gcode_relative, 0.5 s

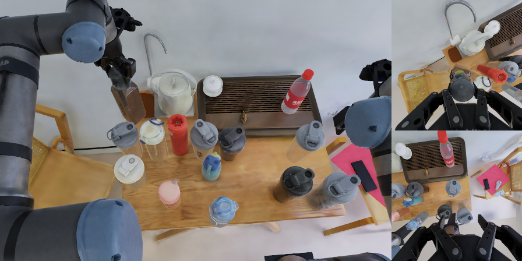R 344 -423 362, 0 1 -100, -14 -99 0, 88. L 591 205 339, -1 0 -100, -46 -89 0, 56. Camera 63 13 997, 45 -3 -89, -7 -100 0

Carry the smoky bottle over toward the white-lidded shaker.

T2 G91 G1 X-5.2 Y2.1 Z-27.9 A0.0 B0.0 C0.0 S16.7
